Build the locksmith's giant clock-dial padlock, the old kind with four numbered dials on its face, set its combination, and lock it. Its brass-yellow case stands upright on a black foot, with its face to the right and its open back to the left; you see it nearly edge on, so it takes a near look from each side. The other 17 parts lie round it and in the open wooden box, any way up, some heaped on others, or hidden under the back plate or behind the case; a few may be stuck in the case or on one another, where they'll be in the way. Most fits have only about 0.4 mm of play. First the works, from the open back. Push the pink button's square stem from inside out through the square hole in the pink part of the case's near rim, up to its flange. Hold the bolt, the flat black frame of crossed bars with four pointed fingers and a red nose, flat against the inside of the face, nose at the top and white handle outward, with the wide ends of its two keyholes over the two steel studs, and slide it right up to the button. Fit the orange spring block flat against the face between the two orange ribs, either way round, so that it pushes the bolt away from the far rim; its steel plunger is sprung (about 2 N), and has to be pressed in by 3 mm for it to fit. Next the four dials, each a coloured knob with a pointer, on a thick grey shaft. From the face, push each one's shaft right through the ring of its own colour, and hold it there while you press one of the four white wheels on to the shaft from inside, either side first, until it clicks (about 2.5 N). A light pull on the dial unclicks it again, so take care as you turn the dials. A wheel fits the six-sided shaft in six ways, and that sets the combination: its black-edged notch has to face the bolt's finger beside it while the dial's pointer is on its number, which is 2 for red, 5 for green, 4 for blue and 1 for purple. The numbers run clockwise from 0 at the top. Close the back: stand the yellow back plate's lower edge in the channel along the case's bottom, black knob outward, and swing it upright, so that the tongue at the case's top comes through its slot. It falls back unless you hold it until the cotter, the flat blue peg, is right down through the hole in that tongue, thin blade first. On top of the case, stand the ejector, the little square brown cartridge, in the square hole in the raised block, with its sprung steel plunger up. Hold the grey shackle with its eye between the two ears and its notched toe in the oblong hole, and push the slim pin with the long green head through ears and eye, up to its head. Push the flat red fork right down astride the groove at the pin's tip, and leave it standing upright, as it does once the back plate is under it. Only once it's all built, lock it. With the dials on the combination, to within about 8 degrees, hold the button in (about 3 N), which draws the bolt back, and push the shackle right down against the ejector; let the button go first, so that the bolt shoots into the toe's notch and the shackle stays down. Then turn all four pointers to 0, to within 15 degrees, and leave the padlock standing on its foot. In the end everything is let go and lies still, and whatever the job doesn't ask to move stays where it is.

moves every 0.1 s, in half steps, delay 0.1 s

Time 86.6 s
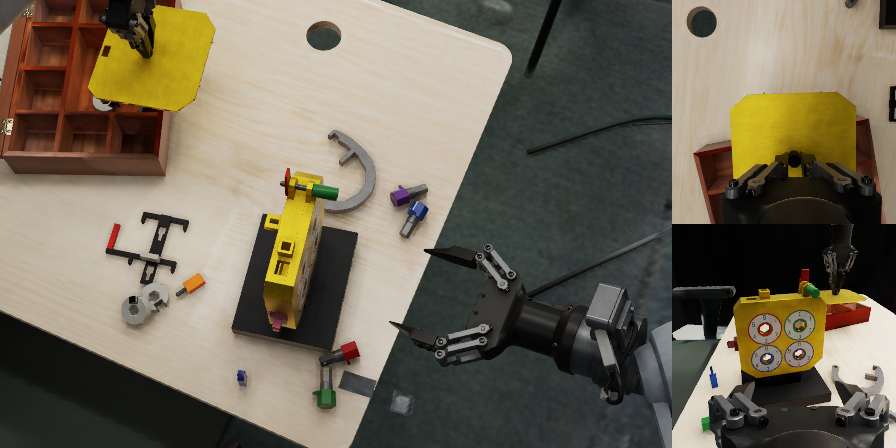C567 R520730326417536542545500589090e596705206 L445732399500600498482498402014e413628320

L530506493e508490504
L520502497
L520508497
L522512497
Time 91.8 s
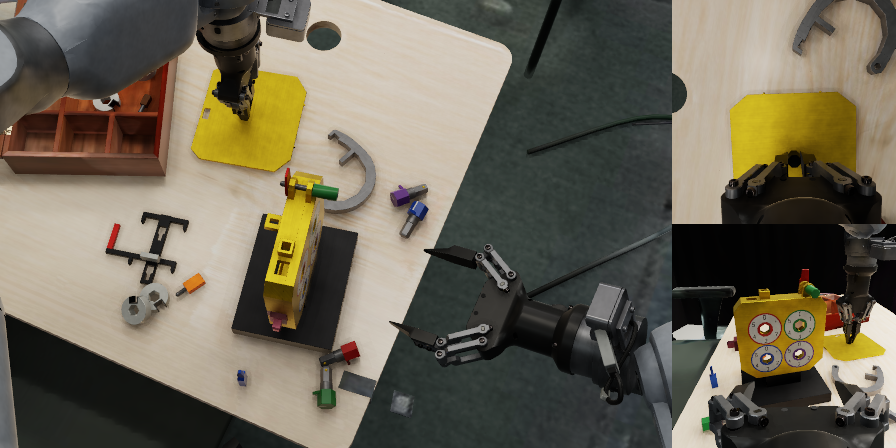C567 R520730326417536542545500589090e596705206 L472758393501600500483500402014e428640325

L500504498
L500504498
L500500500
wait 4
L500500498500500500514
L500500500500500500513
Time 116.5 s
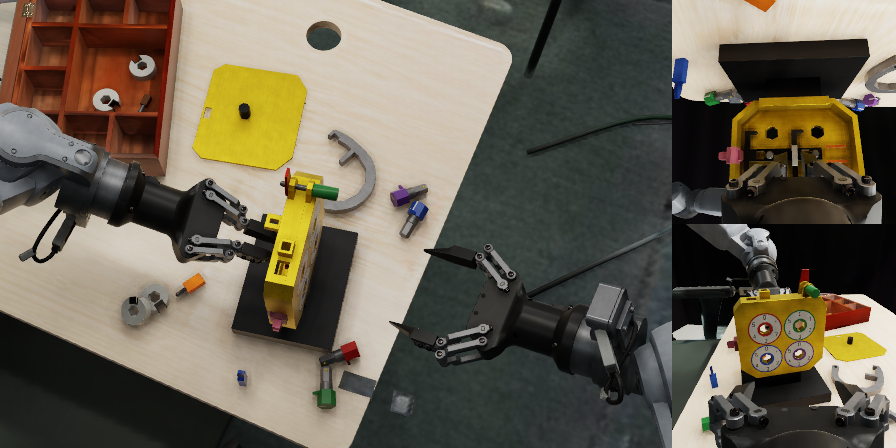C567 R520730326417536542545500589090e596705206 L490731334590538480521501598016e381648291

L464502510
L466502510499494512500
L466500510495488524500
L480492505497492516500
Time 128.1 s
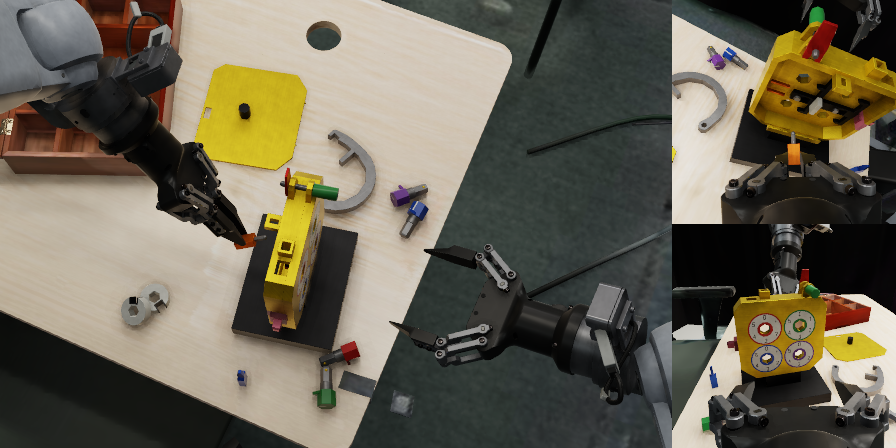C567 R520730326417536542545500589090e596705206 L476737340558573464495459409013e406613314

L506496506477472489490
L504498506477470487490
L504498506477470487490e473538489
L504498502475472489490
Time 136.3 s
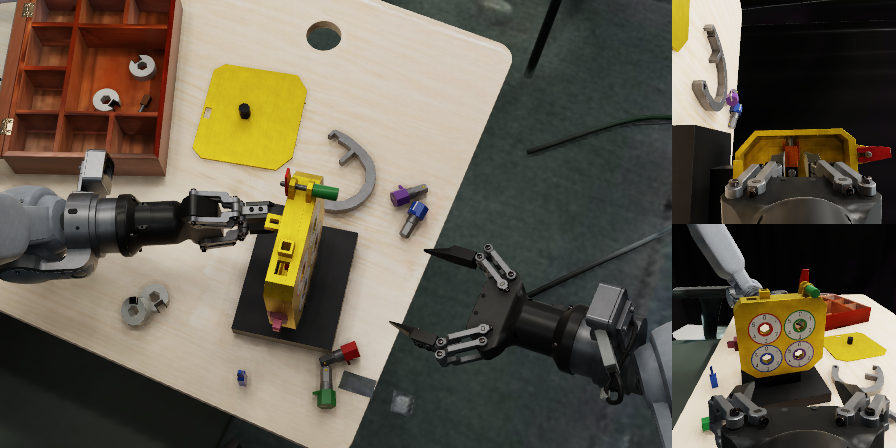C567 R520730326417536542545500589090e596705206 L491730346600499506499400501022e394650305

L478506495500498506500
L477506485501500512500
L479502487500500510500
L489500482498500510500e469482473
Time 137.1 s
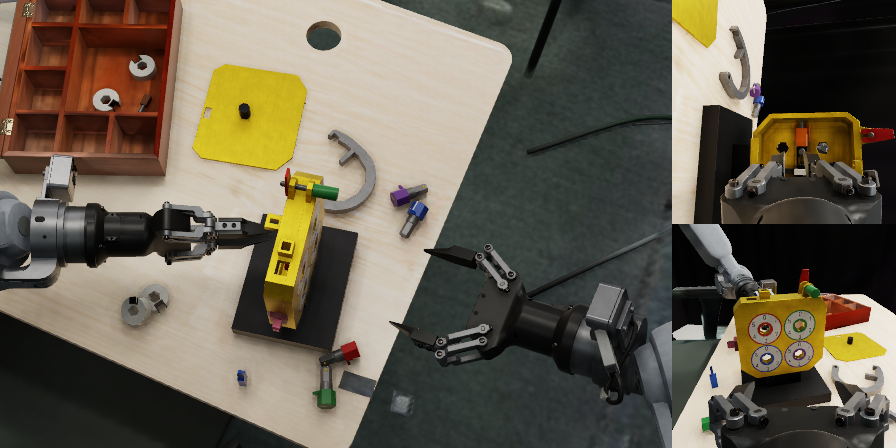C567 R520730326417536542545500589090e596705206 L484732341599515507515401501022e384643296

L493496468501500516508
L495496468501500516505
L493500468501500518500
L499496480500500510500
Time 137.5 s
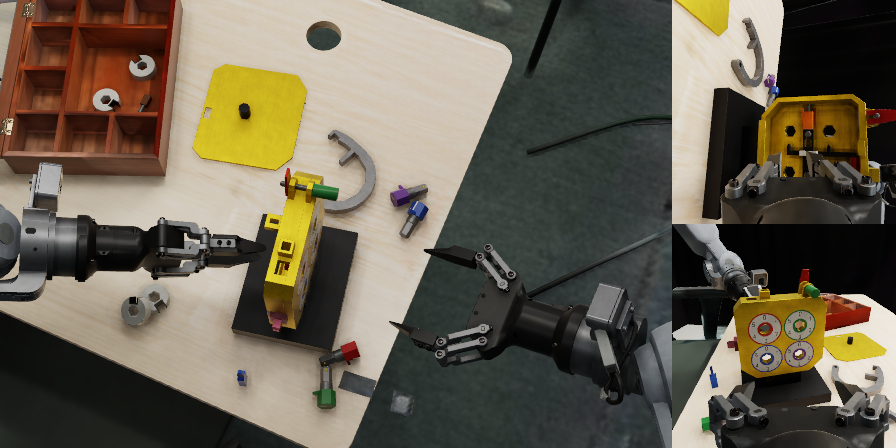C567 R520730326417536542545500589090e596705206 L481733335595529508529404500028e378637289

L499494480500500508500
L495500474501500514500
L491500470501498518500
L495498468501498518500
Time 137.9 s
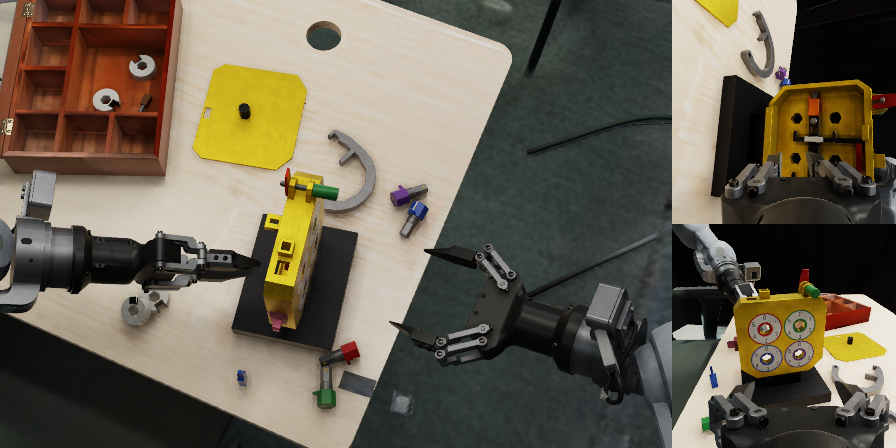C567 R520730326417536542545500589090e596705206 L480734331592538509538408500028e374634282

L501494478500500510500
L501494478500502508500
L495500476501500514500
L493500470501498518500
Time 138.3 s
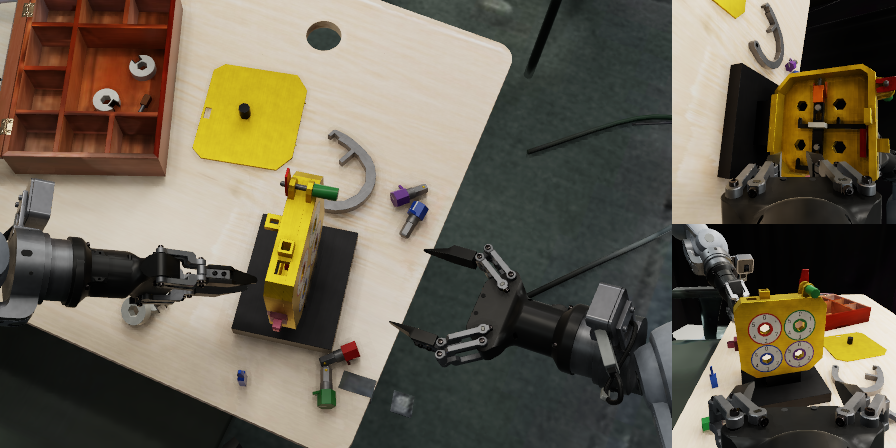C567 R520730326417536542545500589090e596705206 L478735327588547510547412500028e370631275

L495496468501500518500
L499494480500500510500
L501496482500500510500
L497502476501500514500
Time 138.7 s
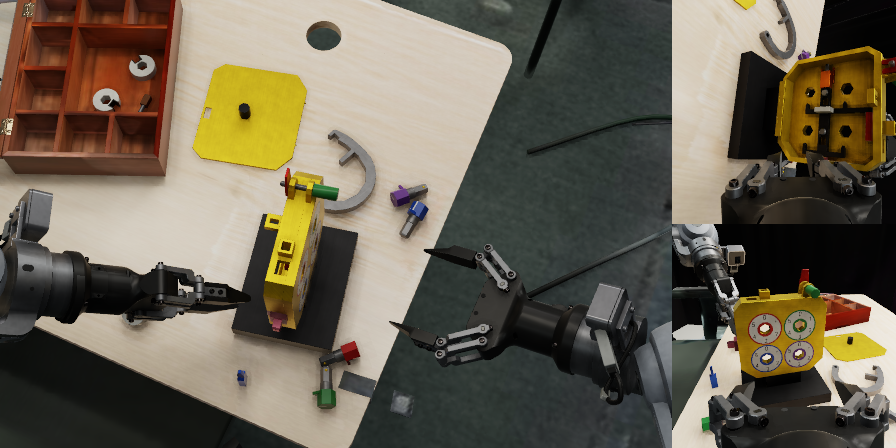C567 R520730326417536542545500589090e596705206 L476736322581558510558419500028e367629267

L497498470501500516500
L497498468501500518500
L501496480500500510500e498486490
L505496480500500508500e500484494
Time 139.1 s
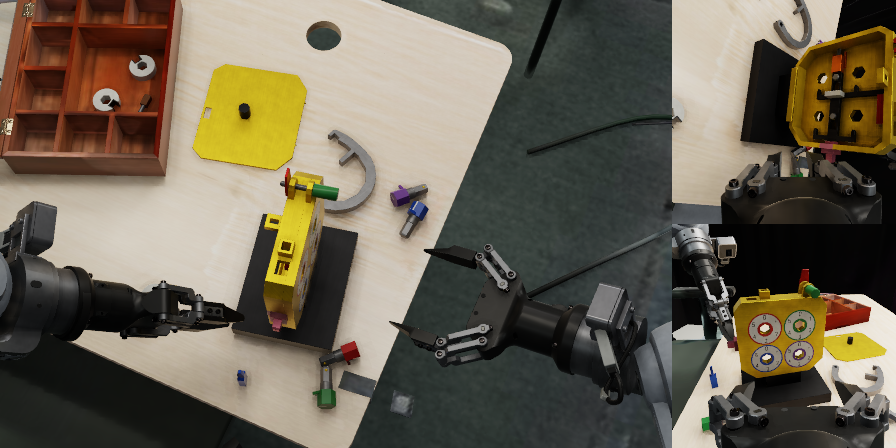C567 R520730326417536542545500589090e596705206 L475736317575566511566425500028e366628263

L499504472501500516500
L500502466501500518500
L502500466501500516500
L503500478500500510500
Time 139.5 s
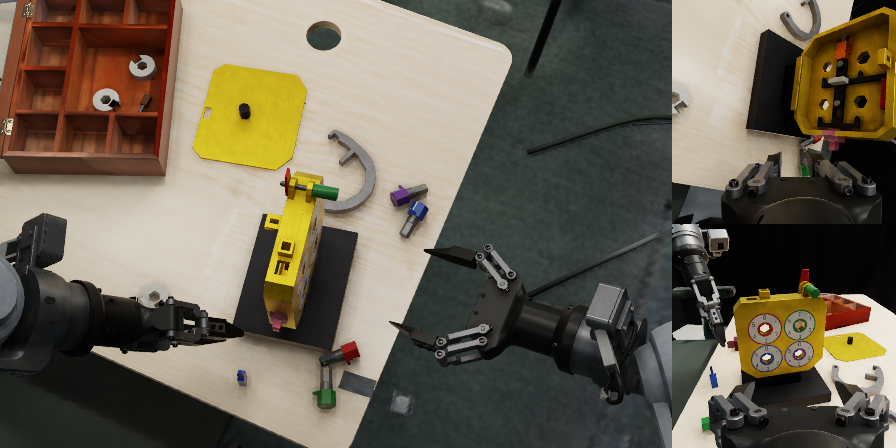C567 R520730326417536542545500589090e596705206 L474737313567573512574433500028e366626262

L507500478500500510500
L507504476501498516500
L512504465499500518500
L515502469501502514500
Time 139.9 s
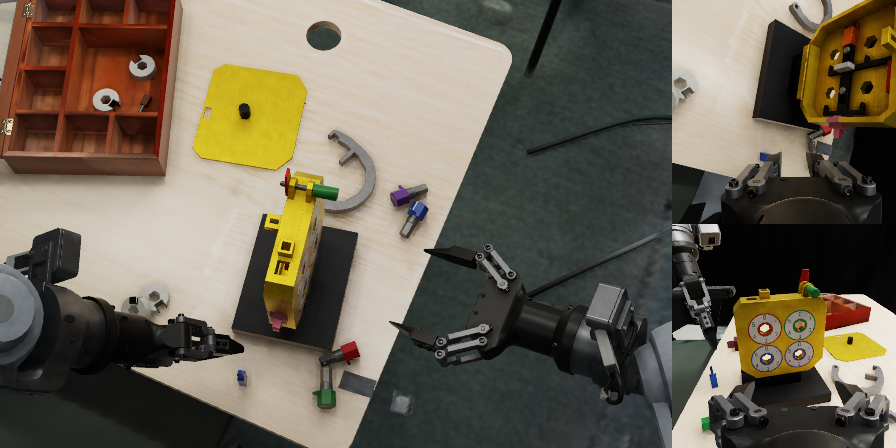C567 R520730326417536542545500589090e596705206 L475738308558580513581441501028e366626262

L519502477501502514500
L521504479501500516500
L529502479501500516500
L523502481501500512500
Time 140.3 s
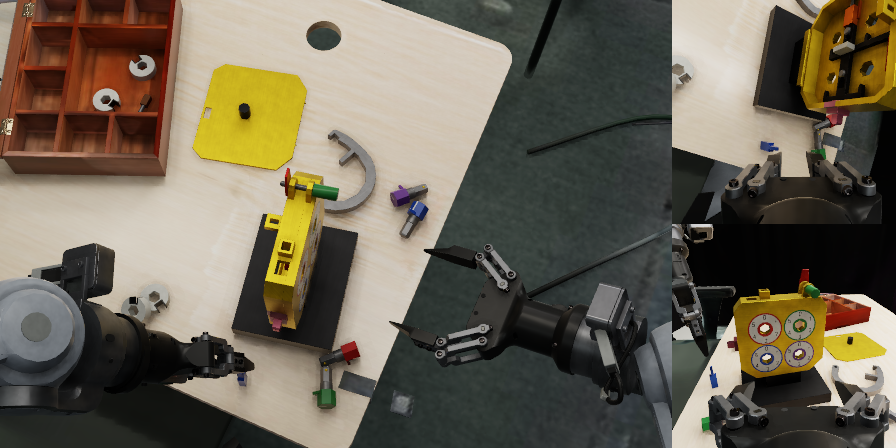C567 R520730326417536542545500589090e596705206 L477740304548586513587451501028e368628268

L526500489501502512500
L526504493501500516500
L534502494501502518500
L532502493501502518500
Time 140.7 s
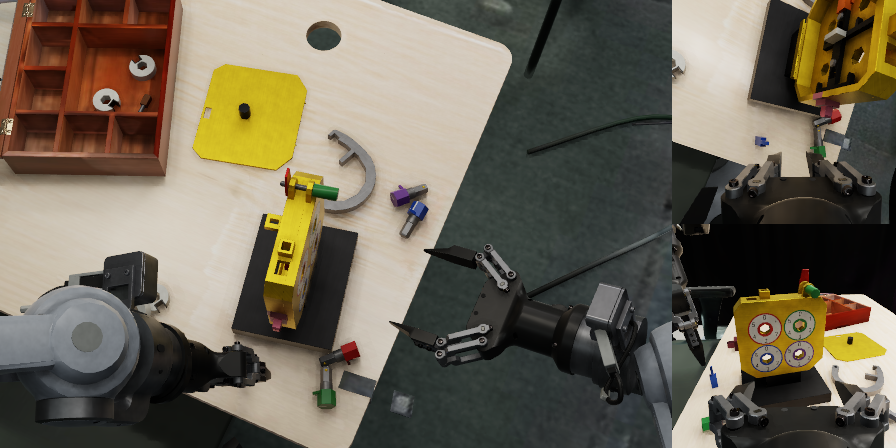C567 R520730326417536542545500589090e596705206 L482741303538591514592461502028e372633280

L534502496501500516500
L532502497501500516500
L530504501501500518500e559544569
L530504503501500518500e565546565
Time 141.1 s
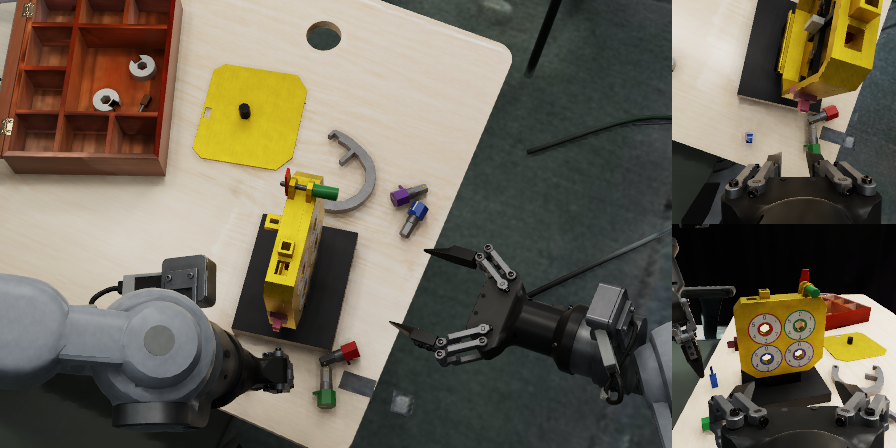C567 R520730326417536542545500589090e596705206 L488742302524596514597476502028e384640297

L522502499500500510500
L520504501500500510500
L518508501501500514500
L526506505503500514500
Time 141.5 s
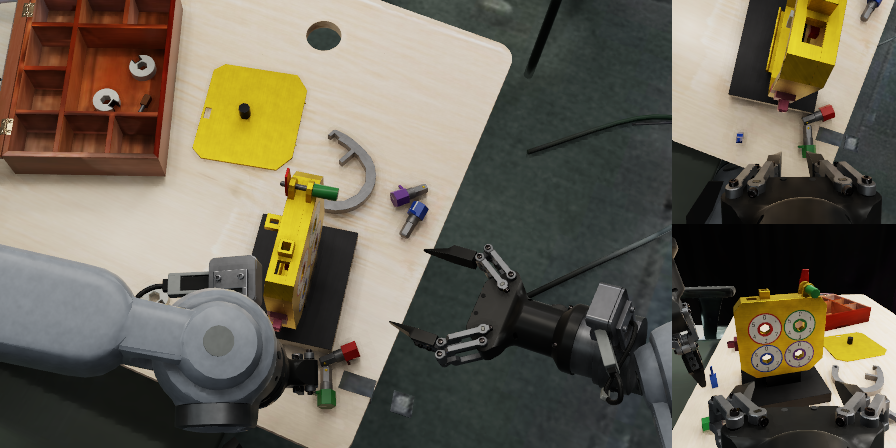C567 R520730326417536542545500589090e596705206 L491743302516598514599483502028e394646306

L520504503501500514500
L518504503501500512500
L514504505502498508500
L510506504500498506500
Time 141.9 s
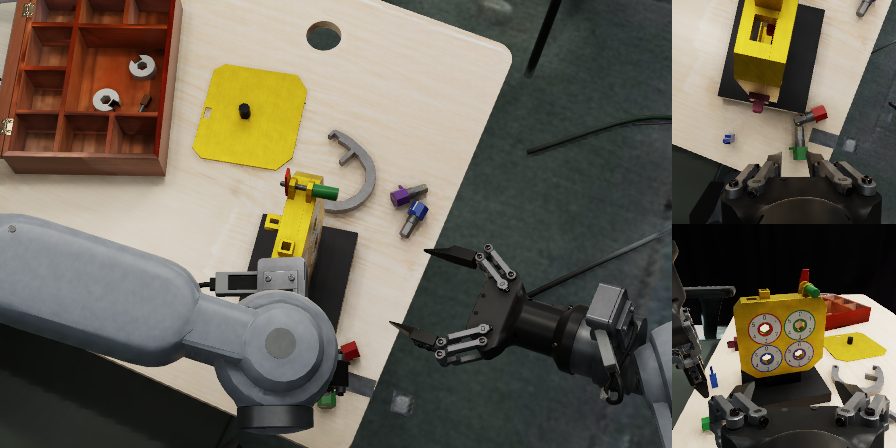C567 R520730326417536542545500589090e596705206 L496744302508599515600492502028e406649314

L508508504500500506500e537488524
L508508504500500508500e539484524
L506508504502500508500
L506508504
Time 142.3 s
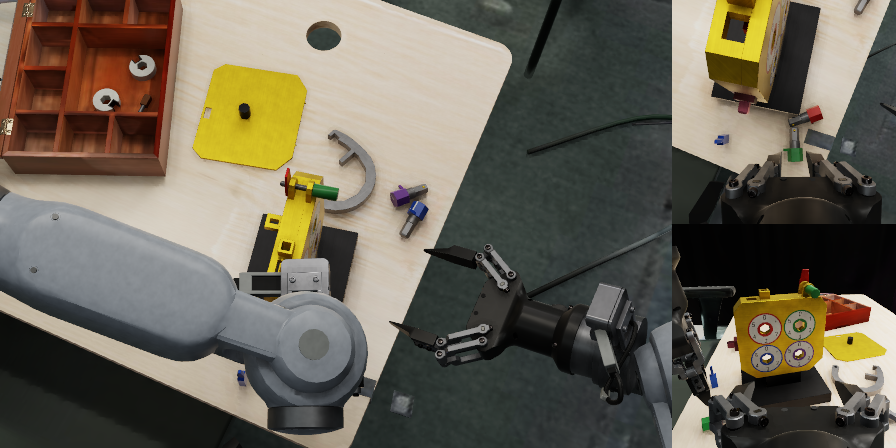C567 R520730326417536542545500589090e596705206 L498745302503599515600496503028e413648318

L504506502500500504500
L502506502e525484515
L500508502e521482513
L498508506
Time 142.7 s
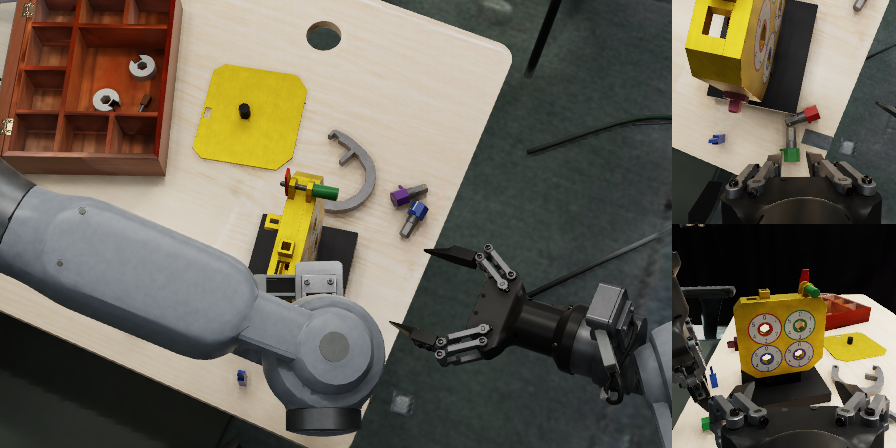C567 R520730326417536542545500589090e596705206 L499747302502599515600498503028e417648320

L496510502
L498510500
L498512500
L498512500e512496505
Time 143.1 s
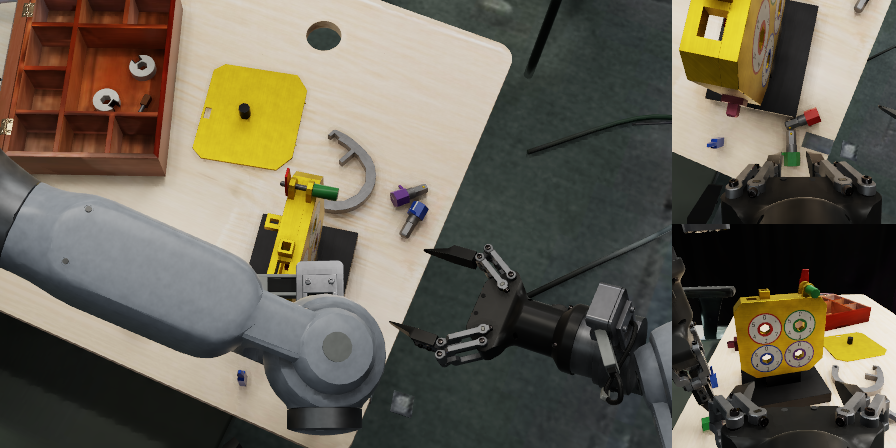C567 R520730326417536542545500589090e596705206 L499748303501599516600498503028e418647321

L498512502e512494505
L498510504
L498506502
hold
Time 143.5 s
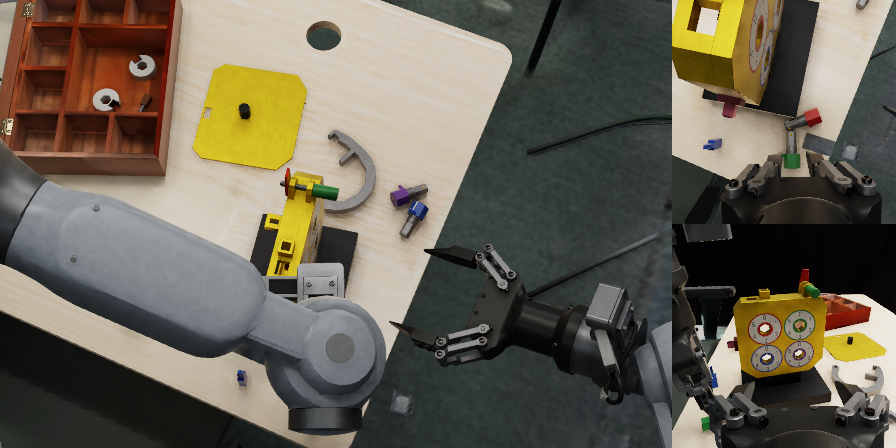C567 R520730326417536542545500589090e596705206 L499750303501599515600498503028e419646321

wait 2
L498508500500500502500
L498512500
L498514500500498502500
L498514502
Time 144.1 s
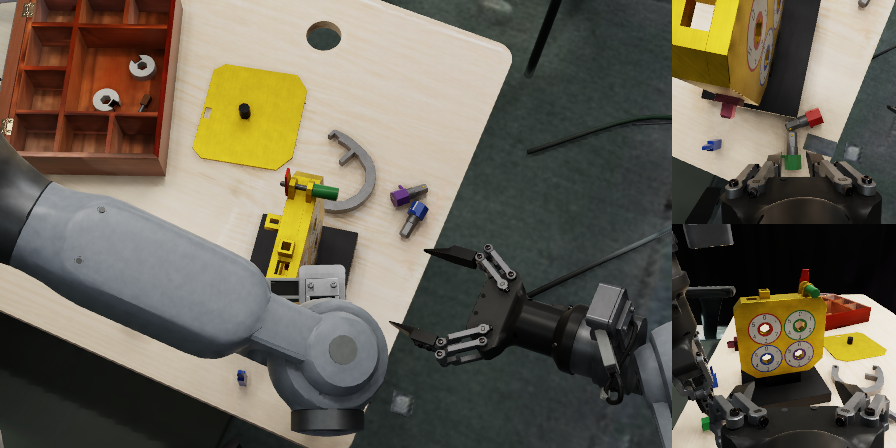C567 R520730326417536542545500589090e596705206 L499752303500599516600499503028e420647321

L498512502
L498510502
L500508500498498502500
L500510500
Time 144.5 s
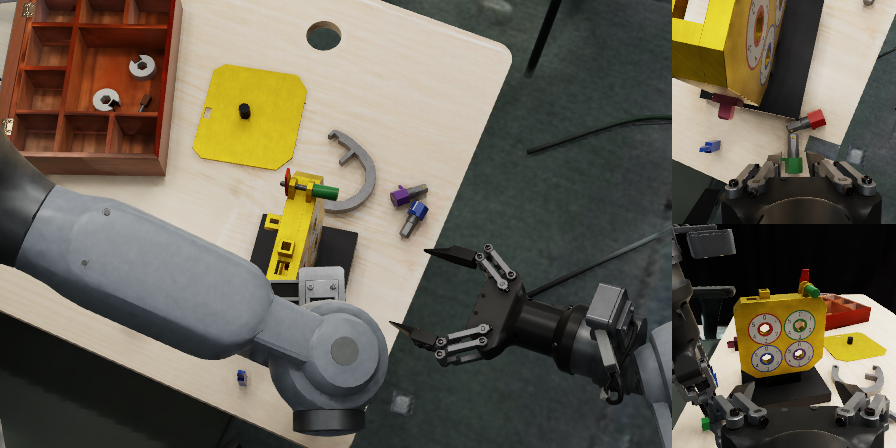C567 R520730326417536542545500589090e596705206 L499754304500599515600500504028e420648321

L500510502
L498510502
L500510500
L500510500
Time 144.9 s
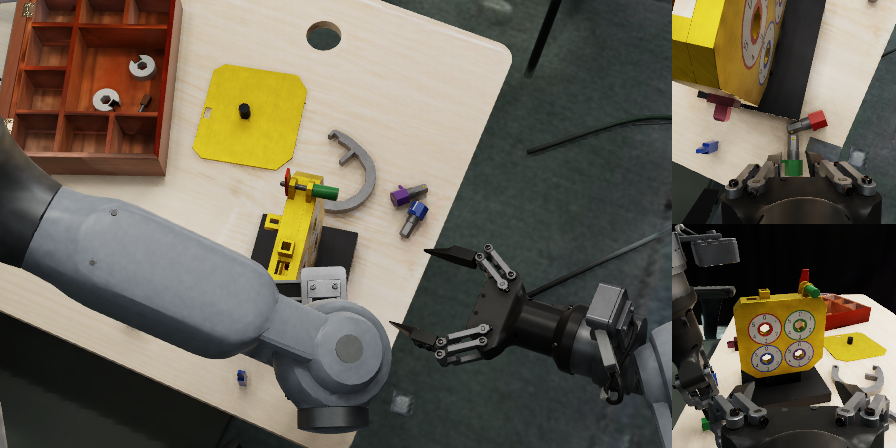C567 R520730326417536542545500589090e596705206 L499756304499599515600500505028e421649321

L500510502
L498510502
L498510500
L500506500
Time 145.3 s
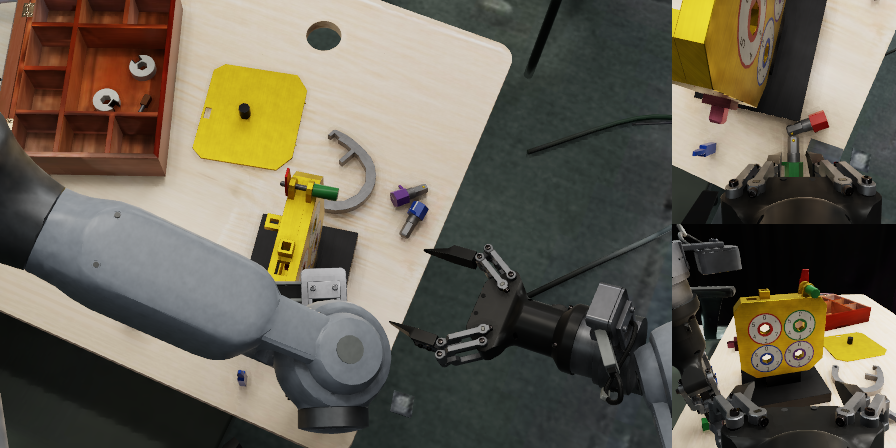C567 R520730326417536542545500589090e596705206 L499758304499599515600500505028e421650321

hold
hold
L500500498500502500471
L500500498500502500471
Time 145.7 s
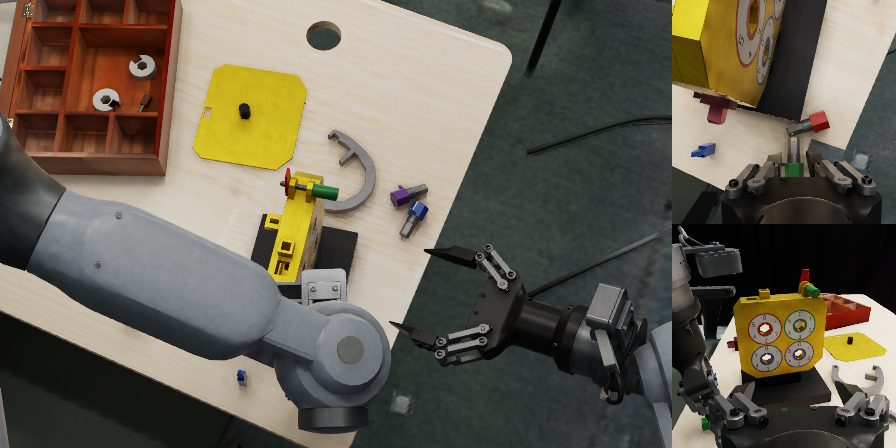C567 R520730326417536542545500589090e596705206 L499758304499599515600500504023e421650321

L500500500500500500482
L500500498500500500486
L500500498500500500486
L500500498500500500486
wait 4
R500496496502506504460 L500488500
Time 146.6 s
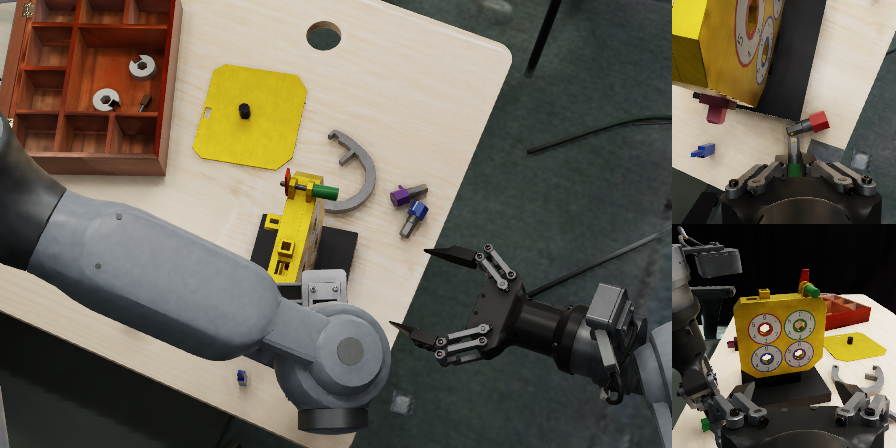C567 R520730326417536542545500589090e595705205 L499758304499599515600500504014e421649321

R500492492502514510460 L500476500
R499492488503518512460 L502468502
R502494490502514510471 L502474504
R502492490500510508482 L504474506502498498490
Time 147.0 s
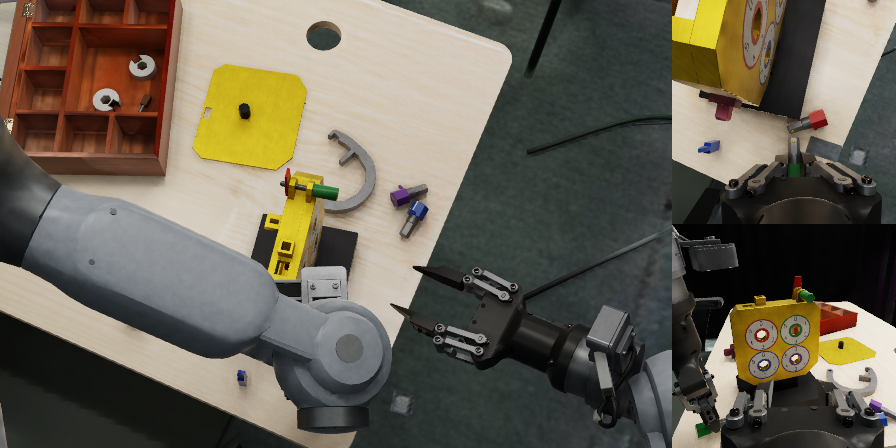C567 R519729324419530551554502584039e593707198 L499754304499599515600501504014e420648322

R504494494500512508491 L506470508504494496490
R502494494502512508500 L510468508504492494490
R500496492502510508500 L510468506504492496490
R500492492500512508500 L508468506504492496490
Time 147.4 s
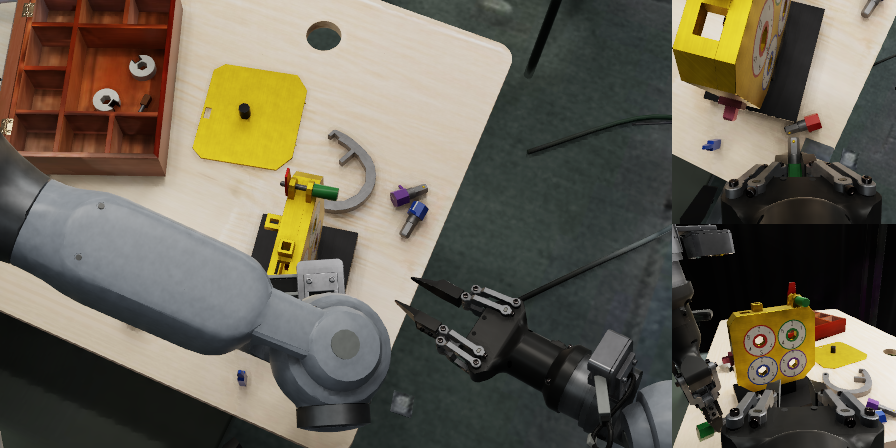C567 R520728323422526557559504580031e591708192 L500749305500599517600498508014e419646321

R500494494500510506500 L508474506502494496490
R498492492500510506500 L508474510502494496490
R500490494502512508500 L511472514504492496490
R498492492502512510500 L513470513506492496490
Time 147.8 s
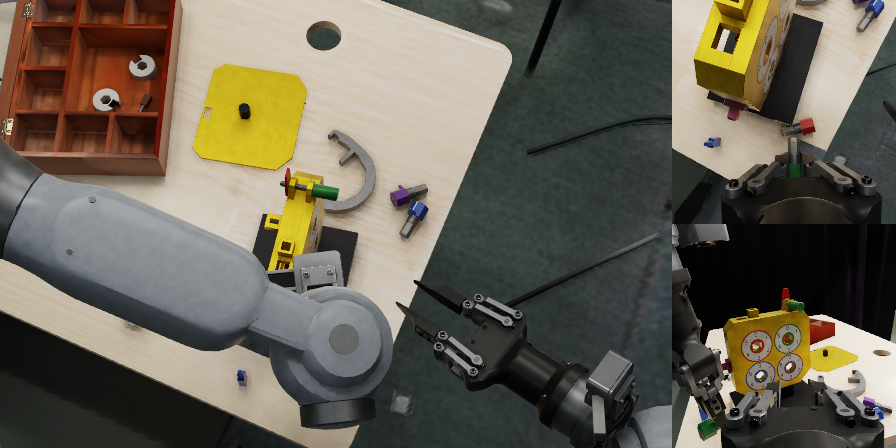C567 R520727322425522563565507575031e588709186 L501744306502598518599495513014e419645321

R500492492502514510500 L513472511504492496490
R500492494502512508500 L512476509504492496490
R498494492500510508500 L511476516504492494490
R500492494500510508500 L511476520504492494490e492502496
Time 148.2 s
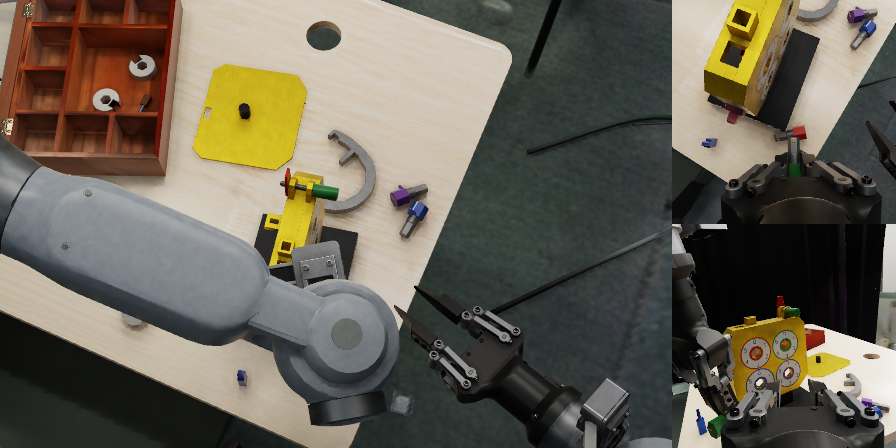C567 R520726321430517569571510570031e583710180 L503740308504598521598492519014e419643322

R500492494502510508500 L513476523504492494490
R500492494502512508500 L513478521504492496490
R500494494500512508500 L511478522504490496490
R498494492500510508500 L511480522504492496490
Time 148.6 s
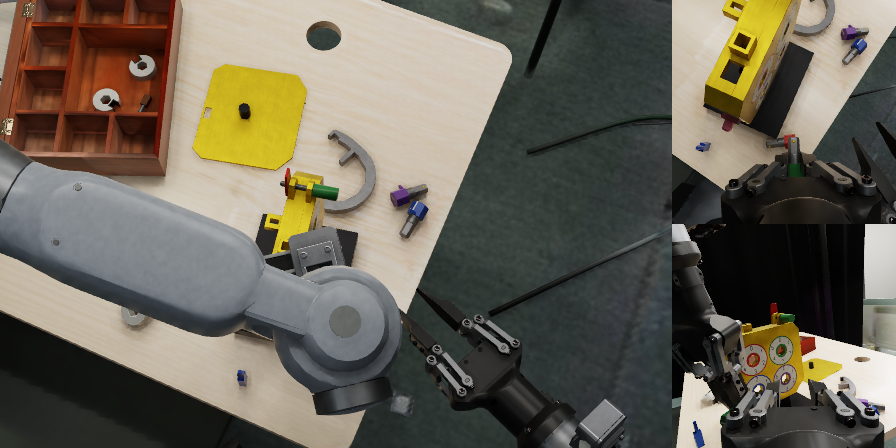C567 R520725320435513575576513564031e579710175 L505735311506597524596488524014e418643321

R500492496502508506500 L511482524504492496490
R502494496502510506500 L509482528504490496490
R502492496502510508500 L511480530504490496490
R498494492500510508500 L509480530504490496490
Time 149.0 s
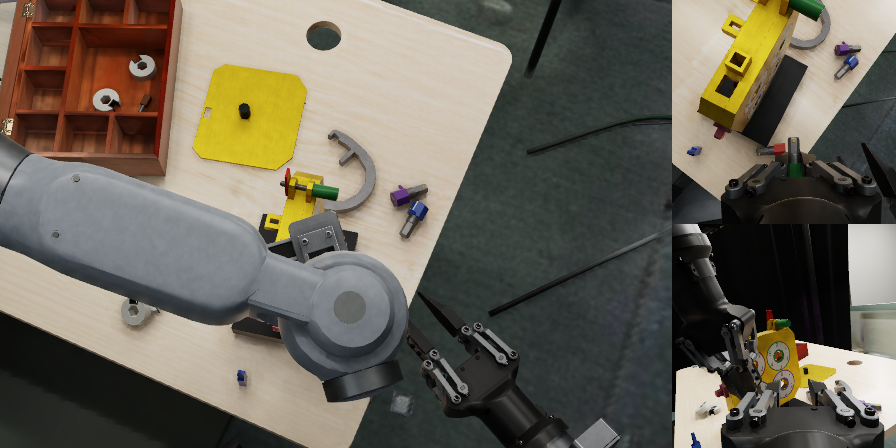C567 R520724319439509579579516559031e575710170 L507732315507596526595485529014e418642321

R500494494500510506500 L511482528504490496490e494508496
R500494494502508506500 L511482528504490494490e494510496
R502494496502508506500 L509486524502492494490
R502494496500510506500 L509484526504492496490
